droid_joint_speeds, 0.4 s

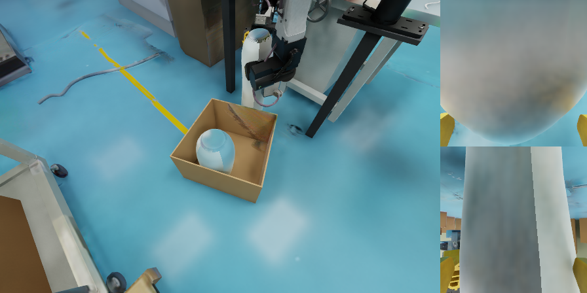R joints 148 149 56 -2 59 -83, -160 -16 407, 49 69 -53, -81 58 0, 94. L joints -74 150 26 46 57 76, -76 56 413, -77 -34 -54, -40 92 0, 94. Camera -707 -315 870, 34 37 -87, 65 -76 -7

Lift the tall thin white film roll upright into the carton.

[-0.06, -0.02, -0.05, 0.13, 0.01, -0.12, 0.00, -0.07, 0.04, 0.00, 0.16, 0.01, -0.12, 0.00]
